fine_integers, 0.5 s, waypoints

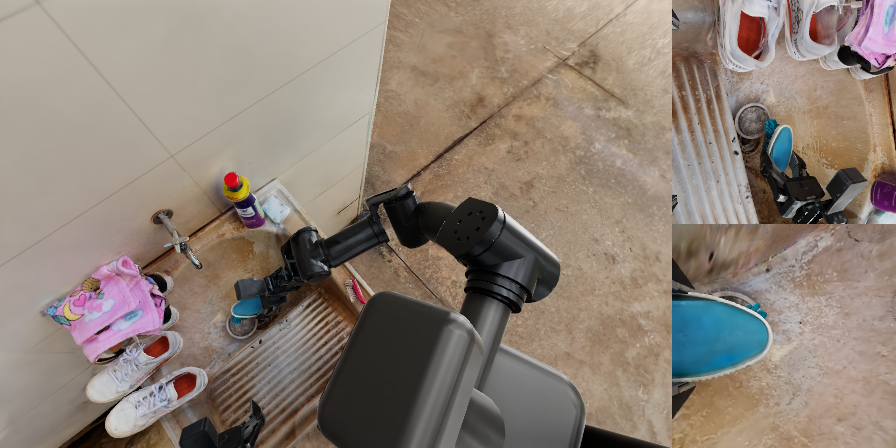R 432 -14 -109, 41 49 -77, 72 -69 -5, 62. L 306 208 103, 52 -41 -75, -62 -78 -1, 107. Camera 152 6 918, 17 -33 -93, -88 -47 0
43186,-1434,-10921,-24881,-10399,-8596,6184,30624,20750,10320,25927,-9055,9778,10650

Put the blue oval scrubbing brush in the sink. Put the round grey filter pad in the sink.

43861,-339,-15209,-24594,-10676,-8680,2112,29197,22673,10972,25848,-8785,9885,10660
